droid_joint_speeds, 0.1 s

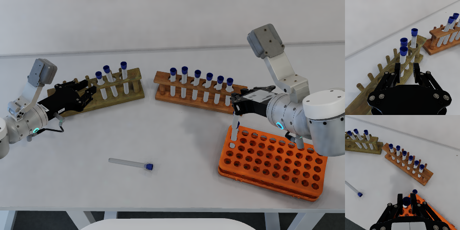R joints 72 55 -66 -118 111 42 -44, 499 -105 243, 68 35 -65, 45 -89 0, 14. L joints -31 39 19 -71 -29 14 -39, 620 239 119, 74 -61 -29, -63 -77 0, 23. Camera 24 7 878, 56 3 -83, 1 -100 -3

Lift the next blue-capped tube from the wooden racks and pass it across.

[0.00, 0.00, 0.00, 0.00, 0.00, 0.00, 0.00, 1.00, -0.05, -0.01, 0.00, 0.14, 0.01, -0.07, -0.07, 0.69]
